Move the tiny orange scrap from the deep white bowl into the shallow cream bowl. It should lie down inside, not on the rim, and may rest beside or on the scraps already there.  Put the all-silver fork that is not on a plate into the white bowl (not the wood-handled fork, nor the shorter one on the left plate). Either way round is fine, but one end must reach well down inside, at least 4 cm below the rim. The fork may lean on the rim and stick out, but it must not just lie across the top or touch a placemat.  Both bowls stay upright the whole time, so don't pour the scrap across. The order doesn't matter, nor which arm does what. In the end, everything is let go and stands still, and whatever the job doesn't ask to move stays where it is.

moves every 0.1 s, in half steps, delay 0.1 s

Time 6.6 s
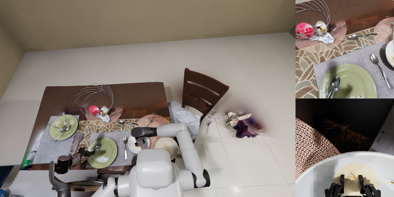C556 R475844349500600500409500458026e546743342 L391779322516582554596500472070e398743212

R500500500
hold
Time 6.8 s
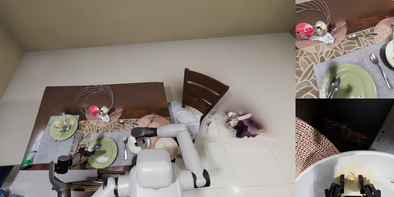C556 R475844349500600500409500458026e547744342 L391779322516582554596500472070e398743212

hold
R500504500
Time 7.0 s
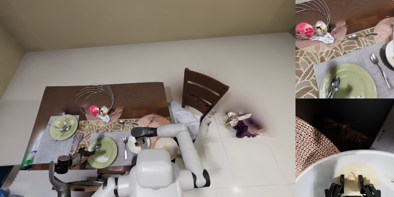C556 R475844350500600500409500458026e547745342 L391779322516582554596500472070e398743212

R500506500
R499506498500498500484
R501506497500498500484
